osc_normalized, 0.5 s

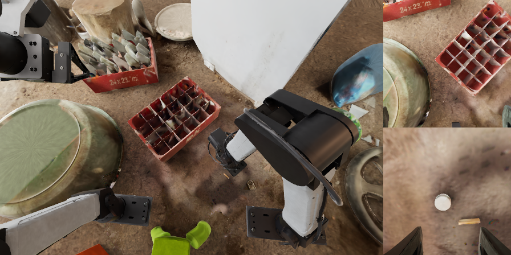R 196 -121 84, 9 -12 -99, -71 -70 2, 50. L 267 297 534, 45 0 -89, 0 -100 0, 98. Camera 55 -2 789, 38 7 -92, 8 -100 -4

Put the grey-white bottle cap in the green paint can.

[-0.001, -0.004, -0.013, 0.000, 0.000, 0.000, -0.03, 0.000, 0.000, 0.000, 0.000, 0.000, 0.000, -1.00]
